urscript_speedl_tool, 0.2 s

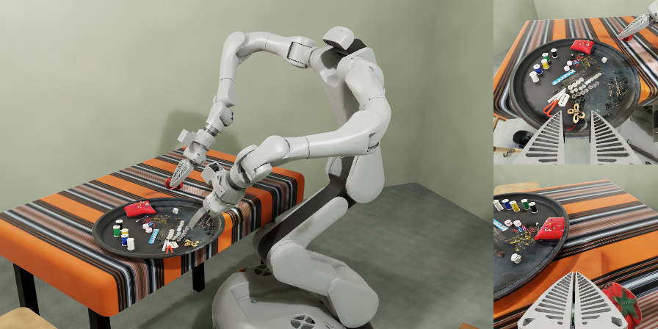R -282 773 1896, -56 75 -37, -55 0 84, 0. L -145 725 1470, -49 74 46, 69 0 73, 47. Camera 826, 0 34 94, 100 0 0

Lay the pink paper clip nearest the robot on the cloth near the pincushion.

speedl(in_tool([-0.016, 0.010, 0.008, -0.03, 0.00, 0.02]), a=5) # right
rq_move(255) # right
speedl(in_tool([0.000, 0.000, 0.000, 0.00, 0.00, 0.00]), a=5) # left
rq_move(152) # left
